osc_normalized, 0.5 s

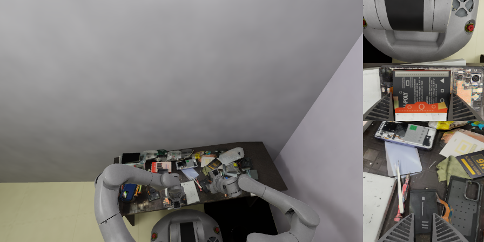R 466 -163 85, 44 17 -88, 36 -93 0, 23. L 411 58 39, 15 -3 -99, -6 100 -4, 79. Camera -53 56 1289, 67 -5 -74, -7 -100 0

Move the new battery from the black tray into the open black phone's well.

[-0.009, 0.003, -0.009, 0.000, 0.003, 0.001, 0.63, -0.009, 0.005, 0.001, 0.000, 0.001, -0.004, -0.24]
